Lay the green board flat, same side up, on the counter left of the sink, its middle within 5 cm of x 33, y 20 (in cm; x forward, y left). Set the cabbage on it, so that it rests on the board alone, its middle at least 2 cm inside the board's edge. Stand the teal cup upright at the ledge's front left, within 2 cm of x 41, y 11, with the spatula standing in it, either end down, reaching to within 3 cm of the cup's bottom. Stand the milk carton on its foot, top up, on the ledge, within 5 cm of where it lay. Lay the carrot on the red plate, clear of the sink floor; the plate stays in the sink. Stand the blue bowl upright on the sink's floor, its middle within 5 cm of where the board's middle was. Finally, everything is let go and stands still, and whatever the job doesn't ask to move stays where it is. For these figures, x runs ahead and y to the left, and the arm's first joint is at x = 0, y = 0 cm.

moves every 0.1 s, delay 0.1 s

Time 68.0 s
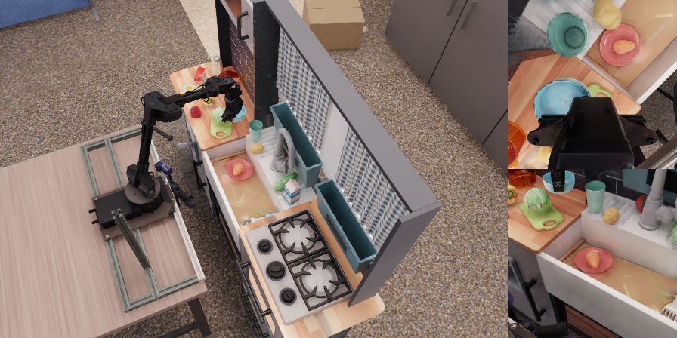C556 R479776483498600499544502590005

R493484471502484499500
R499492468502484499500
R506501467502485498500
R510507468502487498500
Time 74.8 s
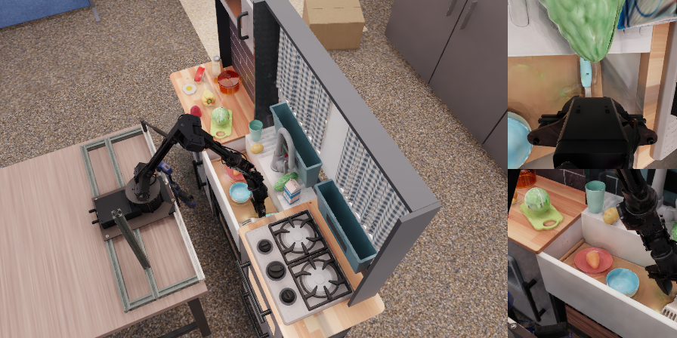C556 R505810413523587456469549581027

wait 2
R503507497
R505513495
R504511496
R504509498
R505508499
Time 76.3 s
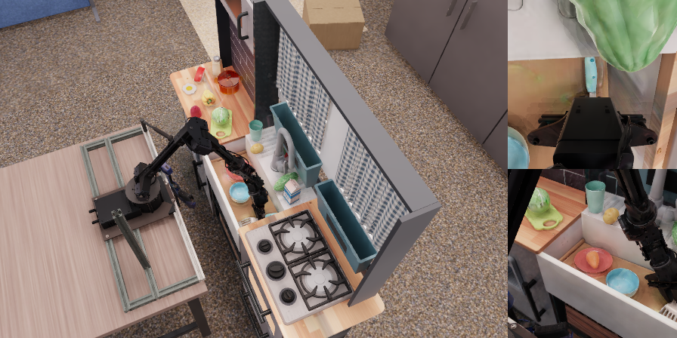C556 R505815412522585453469552579009

R500505504503500500492
R500505503503500500493
R500505503503500500493
R500505503
R500505503
R500505503
R500505503
R500505503
R500505503
R501481505
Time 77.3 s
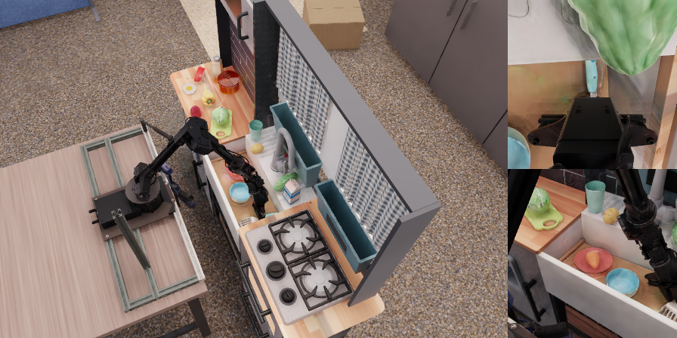C556 R505815412522585453469552579008

R501456506503499499493
R495445501504492496500
R493437497506486490500
R489446499507485490500
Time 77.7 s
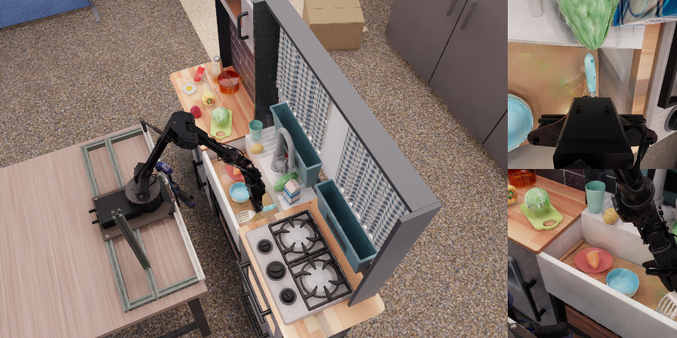C556 R501799415528587460459549577005

R488453500507484491500
R493466507506483493497
R496474512505483493497
R499483516503482494497
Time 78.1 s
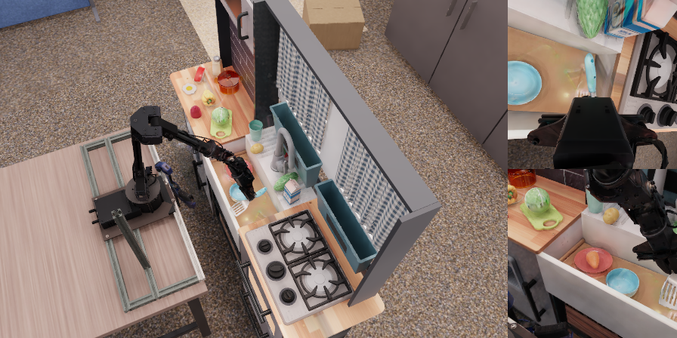C556 R497787417541587475443546568005

R501488517502481495497
R502490518501480495497
R502490519501481494497
R502490520501480494497
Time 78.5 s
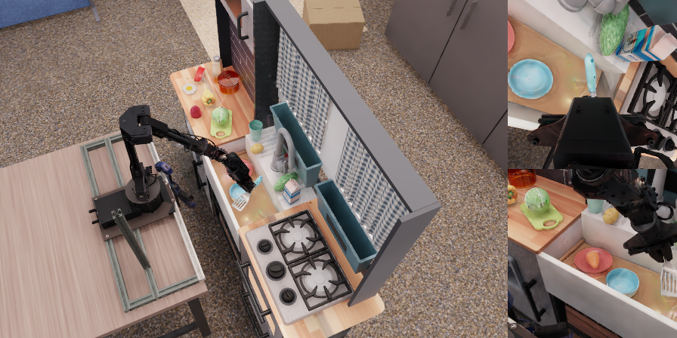C556 R496784423550586487429549551005

R501490519500480493497
R501490519500480492497
R501490520499479492497
R502490519499481492497
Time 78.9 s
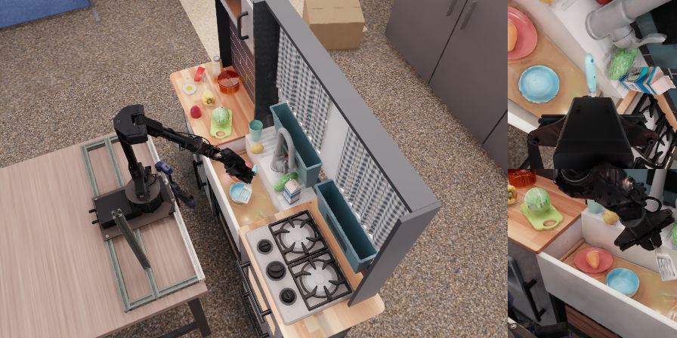C556 R496782430557582501421555528004

R502489519499481491497
R501489519498481491497
R501489519498482491497
R501489520498482490497
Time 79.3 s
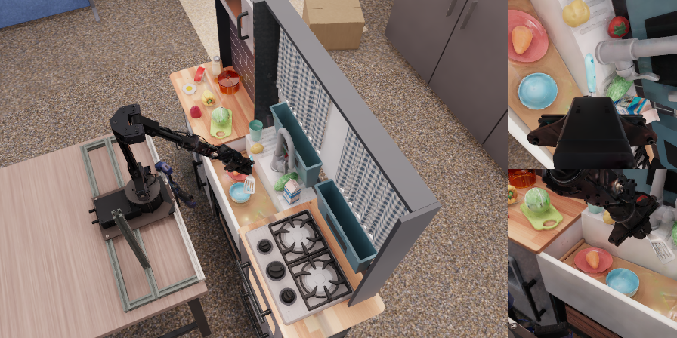C556 R496780436562577512422562507004

R501489520498482490497
R501490520497482489497
R500490519497482489497
R499493519496483489497
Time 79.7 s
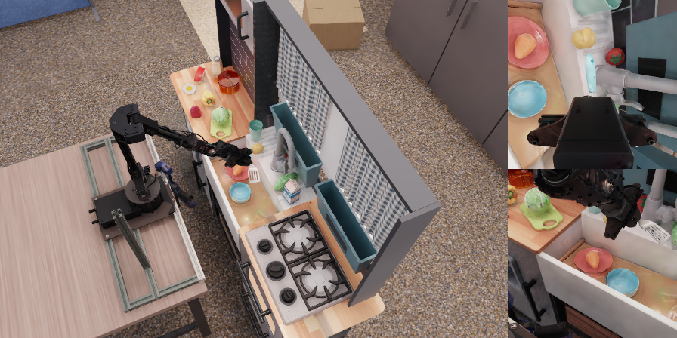C556 R496778444567571524431570485004

R499496519496484489497
R500495520497485488497
R500492520496485487497
R499493519495486487497
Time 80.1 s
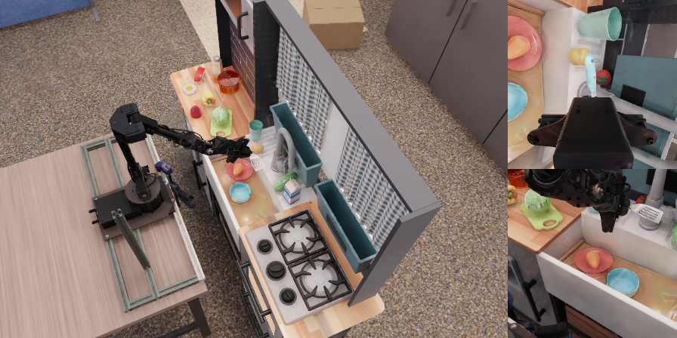C556 R496775452571560536452579462004

R500492520496486486497
R501492520495487486497
R502490520495487486497
R501490521495487486497
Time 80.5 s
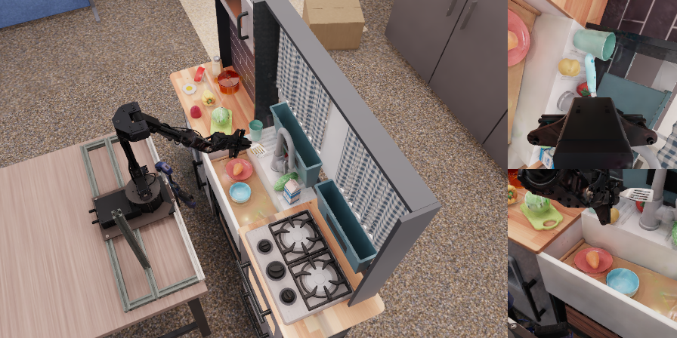C556 R495773459573551545474582449004

R501491520494487485497
R501491520495488484497
R501490520495489483497
R501491521495490483497
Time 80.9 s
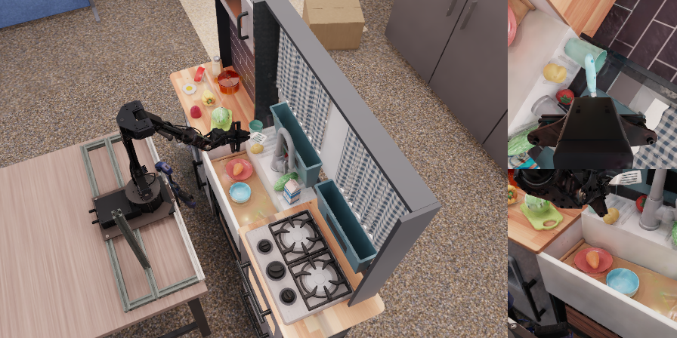C556 R495771465574543552498579438004

R501491521495490483497
R501490520494490483497
R501490519494492483497
R502490518495493482497
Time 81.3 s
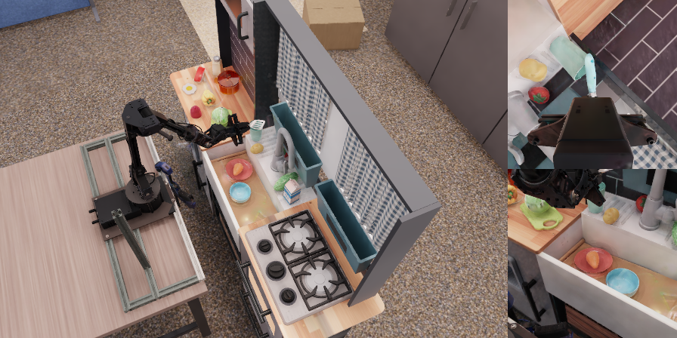C556 R495769472574532559524569432004

R502490517495494481497
R505490513494496481497
R506490510493498481497
R508489505493500481497
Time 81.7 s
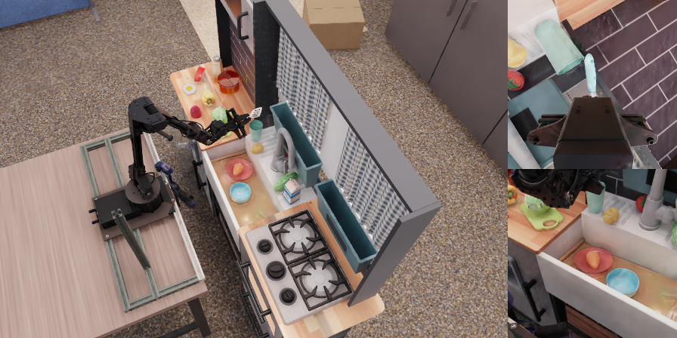C556 R496766478576519562547550427004

R508489502494501481497
R509489500496502485497
R508492498497502489497
R508491497497502489497
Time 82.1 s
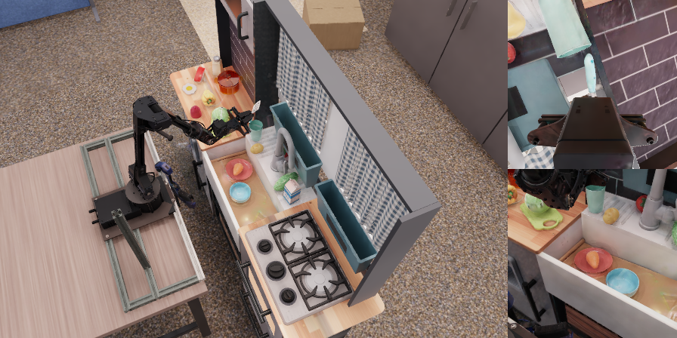C556 R498764479579510561554535424004

R509491496497502489497
R508492497499502492497
R505495498500502496497
R505495497501502497497
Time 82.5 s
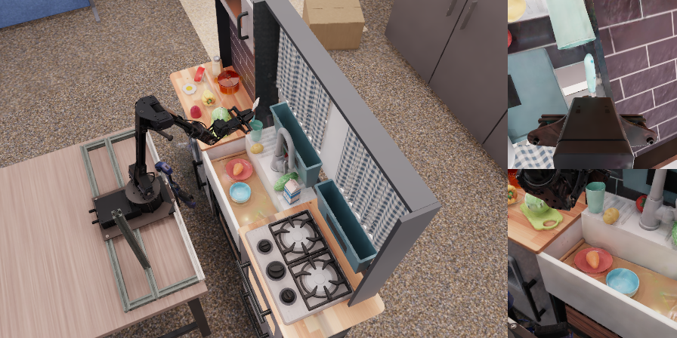C556 R498763479579506561558526423004

R505494497501502497497
R504495497501501497497
R504495497501501497497
R503496498
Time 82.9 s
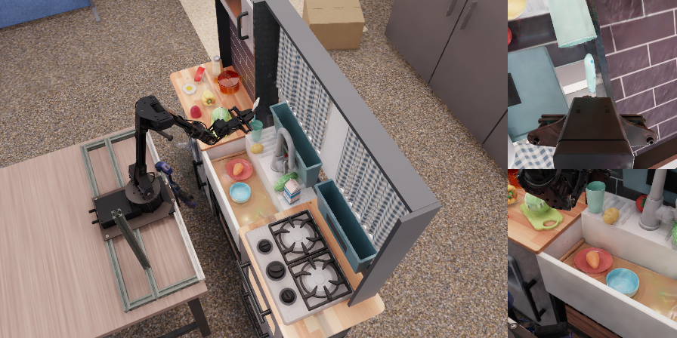C556 R499762479580504560557526422004

R502497499
R501498499
hold
hold
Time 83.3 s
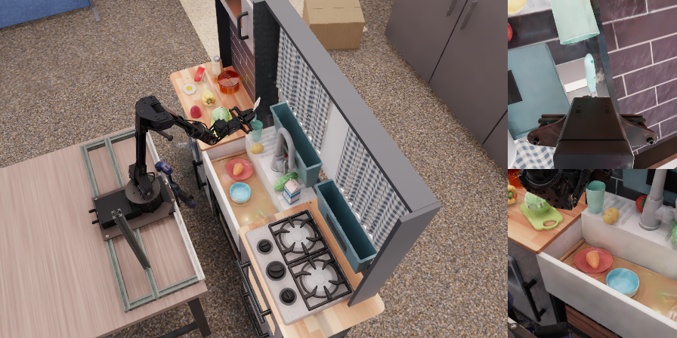C556 R499762478580503560557526422004

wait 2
R500499500498501497497
R500498499497501494497
R499501501497501494497
R497506504497501494497
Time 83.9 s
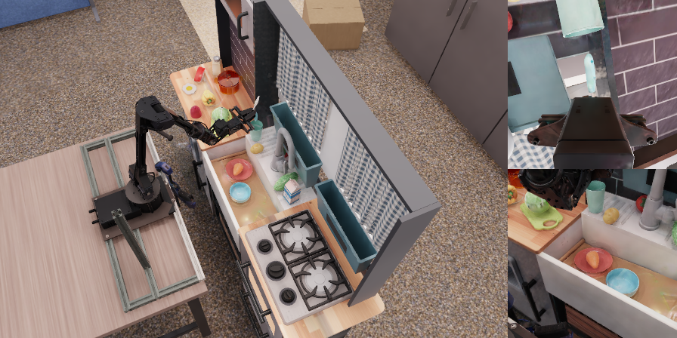C556 R500761478581498558558518420004

R497516505498500497497
R498524505
R498525505
R497522505
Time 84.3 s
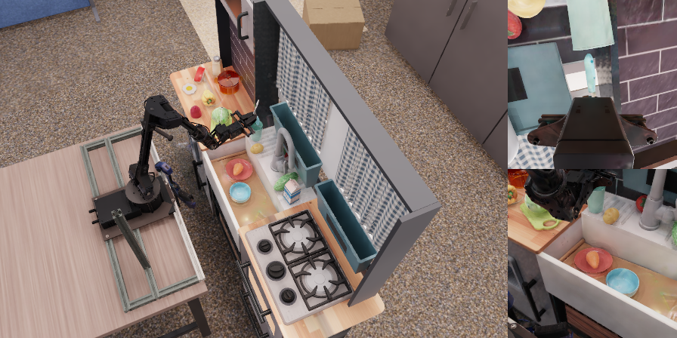C556 R501767478582497557557515419004

R497518504
R497511504
R498509504
R498507504
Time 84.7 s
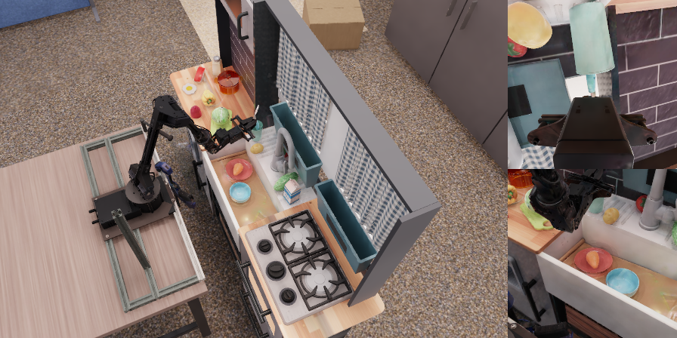C556 R501772478582497557557515419004

R498509504
R497509504
R498509504
R497509504
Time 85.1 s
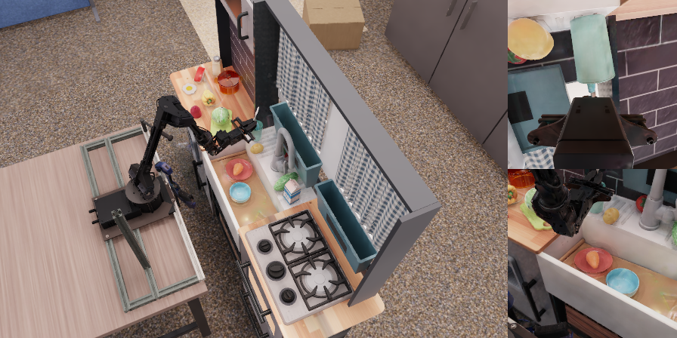C556 R501775478582497557557515419004

R497506503
R497503504500499501540
R498501503500499501540
R498501504500499500529
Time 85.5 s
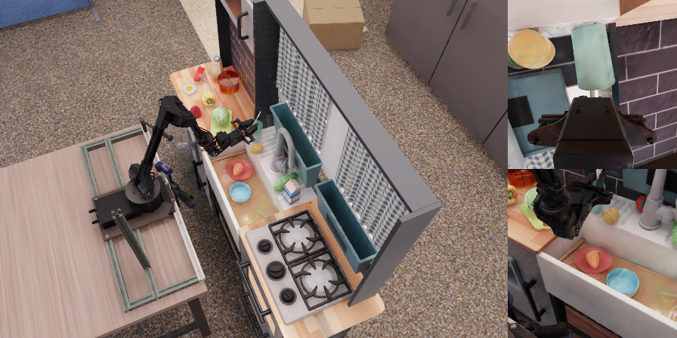C556 R500776478582497557557515419034

R498502504500499501509
R497501503
R498501502
hold
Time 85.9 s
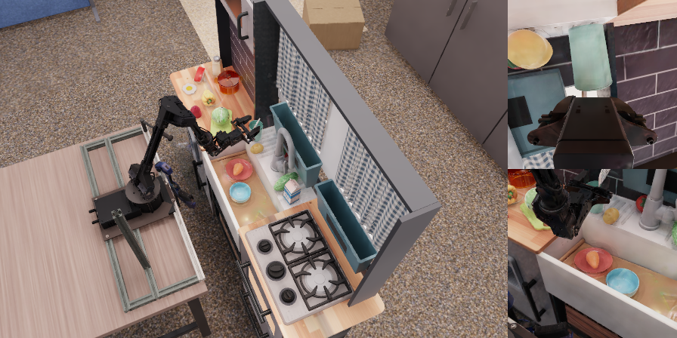C556 R500776479582497558557515420043

hold
hold
hold
hold
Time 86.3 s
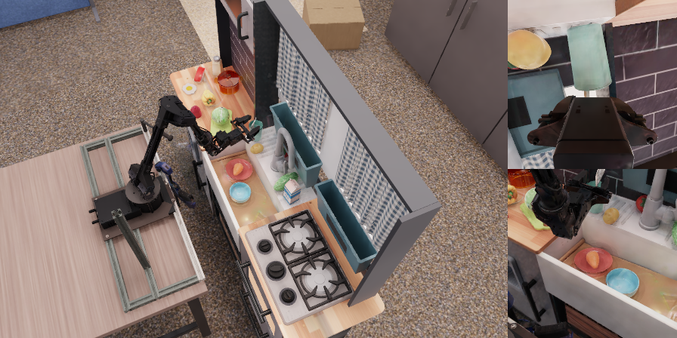C556 R500776479582497558557515420043

hold
R498492498
R496485497
R487486491
R479488484
R475491481
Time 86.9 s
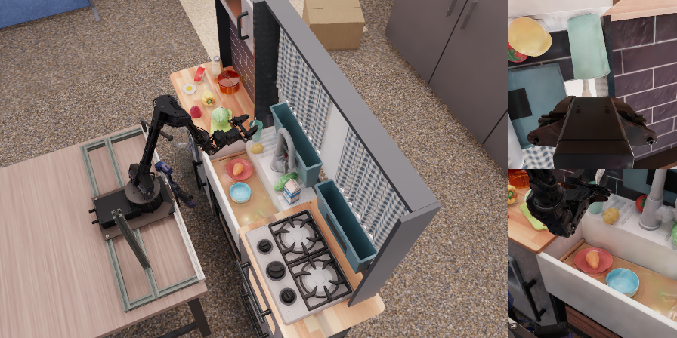C556 R496774476582499558557515419043

R476488483
R480489486
R489492492
R491492493
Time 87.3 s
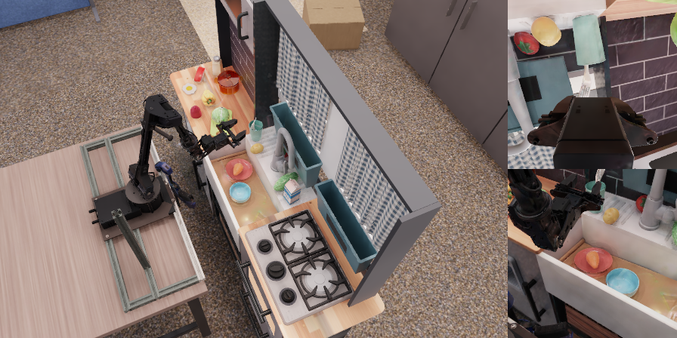C556 R488771471582499558557515419043

R490491492
R490491493
R492492494
R493493495
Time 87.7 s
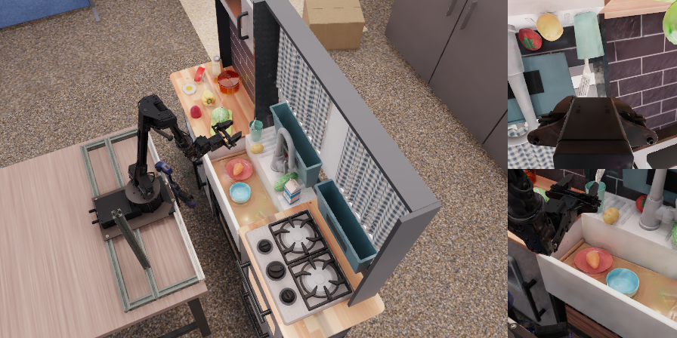C556 R485769469582499558557515419043

R493493495
R493493495
R494493495
R494494496
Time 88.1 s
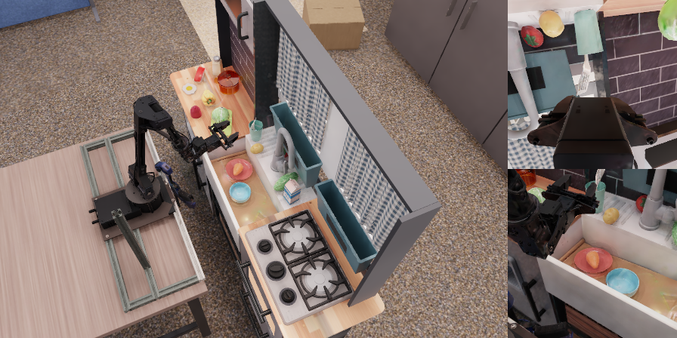C556 R483768467582499558557515419043

R497496497
R499497499
R499497499
R499497499
R499497499
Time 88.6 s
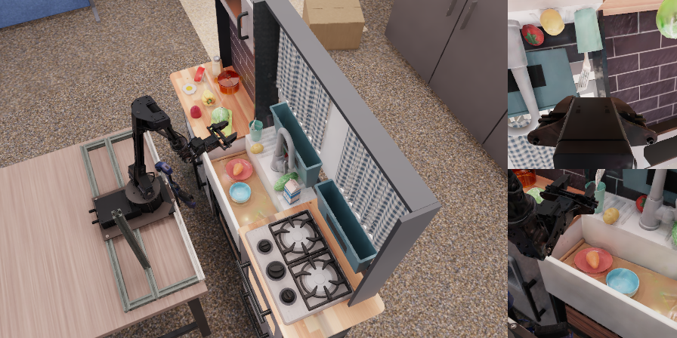C556 R482767466582499558557515419043

R499498499
hold
hold
hold
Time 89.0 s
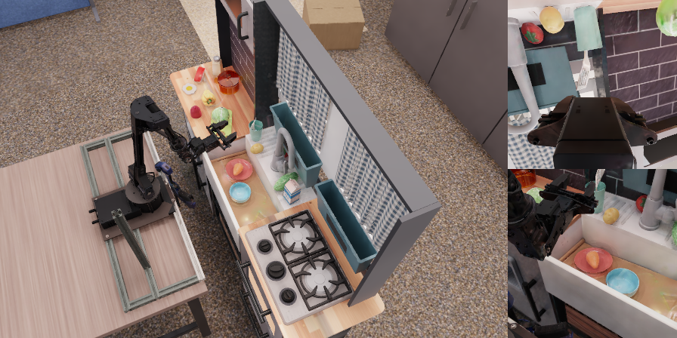C556 R482766466582498558557515419043

hold
hold
hold
hold
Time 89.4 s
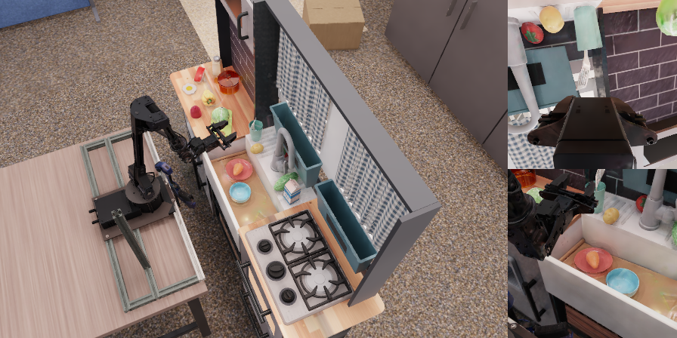C556 R482766466582498558557515419043

hold
hold
hold
hold
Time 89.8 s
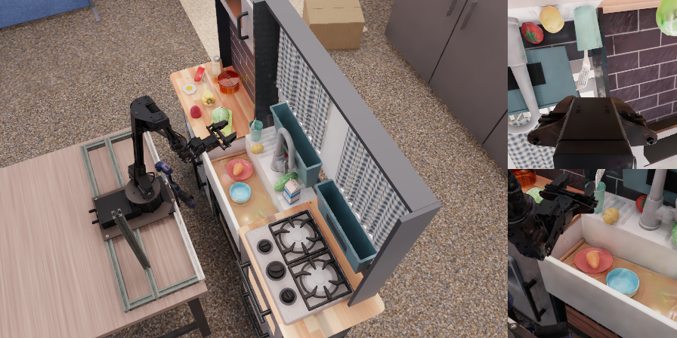C556 R482766466582498558557515419043

hold
hold
hold
hold
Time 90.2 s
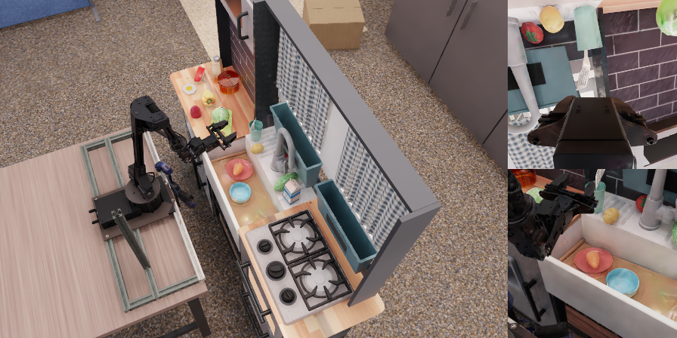C556 R482766466582498558557515419043

done
